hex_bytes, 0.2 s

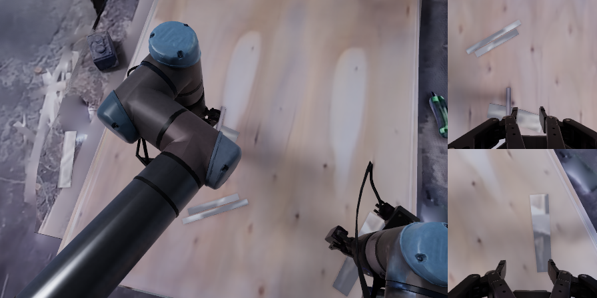R 265 714 18, 0 100 1, 78 0 -63, 70. L -76 707 319, 0 100 1, -98 0 21, 38. Camera 907, 0 94 34, 100 0 0

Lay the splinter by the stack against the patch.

82086C7EE7F77EE7DF32D6E57368448008008008DF
